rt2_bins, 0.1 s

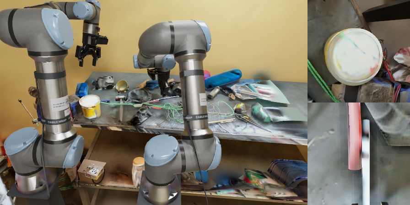R 679 -221 40, 0 0 -100, 90 44 0, 23. L 515 172 285, -27 15 -95, -83 46 31, 87. Camera -582 -280 790, 84 8 -54, 9 -100 0

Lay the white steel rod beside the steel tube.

0 128 128 126 128 128 128 187 128 128 128 128 128 128 0
